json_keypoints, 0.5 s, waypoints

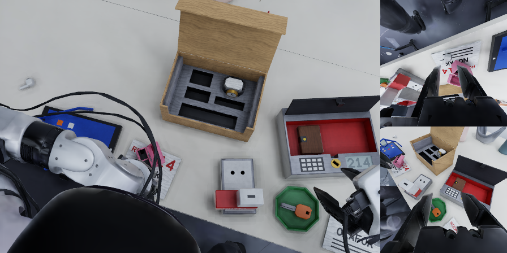R 249 -218 129, 48 62 -62, 78 -62 -2, 51. L 164 73 43, 19 -7 -98, 32 95 -1, 30. Camera 96 -36 669, 29 10 -95, 33 -94 0
{"right": {"points": [191.4, -292.3, 203.2, 221.6, -195.7, 129.5, 276.9, -239.9, 128.3]}, "left": {"points": [140.5, 81.7, 160.1, 171.4, 96.5, 42.5, 155.7, 49.5, 42.9]}}

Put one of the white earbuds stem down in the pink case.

{"right": {"points": [191.3, -292.2, 203.0, 221.6, -195.7, 129.4, 276.8, -239.8, 128.2]}, "left": {"points": [138.9, 79.1, 154.1, 170.2, 94.3, 36.7, 153.7, 48.6, 36.4]}}
